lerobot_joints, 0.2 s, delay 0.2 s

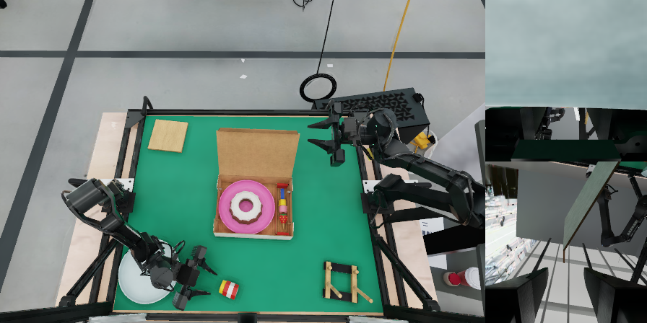R joints -51 52 22 29 -49 -9, 135 -186 271, 4 100 0, -99 4 -16, 39. L joints -48 114 38 45 -27 -15, -276 118 36, -28 -84 -47, 95 -31 0, 54. Camera -284 9 1012, 40 1 -91, 1 -100 -1
{"right_j1.pos": -50.7, "right_j2.pos": 51.6, "right_j3.pos": 22.2, "right_j4.pos": 29.2, "right_j5.pos": -48.5, "right_j6.pos": -9.2, "right_grip.pos": 49, "left_j1.pos": -48.1, "left_j2.pos": 114.0, "left_j3.pos": 38.2, "left_j4.pos": 44.6, "left_j5.pos": -27.0, "left_j6.pos": -15.0, "left_grip.pos": 68}

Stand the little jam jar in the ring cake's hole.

{"right_j1.pos": -50.7, "right_j2.pos": 51.6, "right_j3.pos": 22.2, "right_j4.pos": 29.2, "right_j5.pos": -48.5, "right_j6.pos": -9.2, "right_grip.pos": 50, "left_j1.pos": -47.4, "left_j2.pos": 116.3, "left_j3.pos": 39.9, "left_j4.pos": 45.3, "left_j5.pos": -26.4, "left_j6.pos": -14.7, "left_grip.pos": 68}
